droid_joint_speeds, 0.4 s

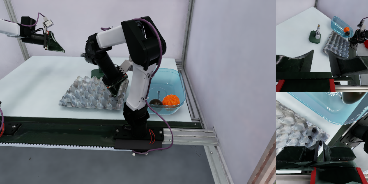R joints 47 77 55 -76 23 109, 155 -190 94, 21 -36 -91, -87 -49 -1, 12. L joints -2 108 82 -14 67 17, 434 143 191, 28 -93 -24, -87 -35 35, 53. Camera -552 -333 565, 84 5 -55, 5 -100 0

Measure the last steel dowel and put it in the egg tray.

[0.00, 0.05, -0.18, 0.22, 0.00, 0.00, 1.00, 0.00, 0.00, 0.01, -0.01, 0.00, 0.00, 0.38]
